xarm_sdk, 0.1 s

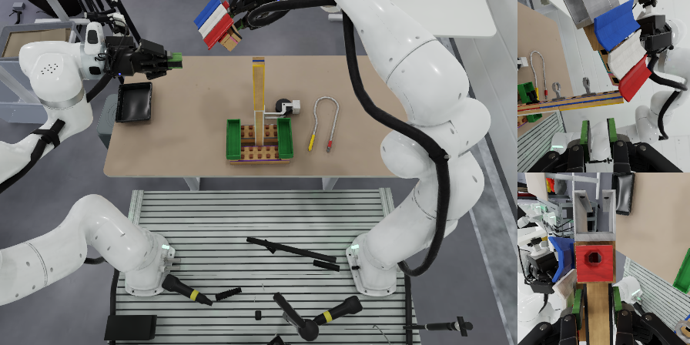R 506 79 466, -13 82 -56, 12 -55 -82, 32. L 408 219 433, 19 -96 -19, -12 -22 97, 20. Camera -192 -1 1043, 41 1 -91, 0 -100 -1
right.set_servo_cartesian([505.8, 79.5, 465.8, -124.4, -1.5, 10.1])
right.set_gripper_position(328)
left.set_servo_cartesian([407.6, 219.0, 432.7, 101.2, -9.2, 9.6])
left.set_gripper_position(207)

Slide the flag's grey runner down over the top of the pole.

right.set_servo_cartesian([496.5, 75.1, 503.2, -129.2, -2.0, 9.3])
right.set_gripper_position(6)
left.set_servo_cartesian([396.2, 224.3, 440.1, 96.1, -5.4, 10.7])
left.set_gripper_position(205)
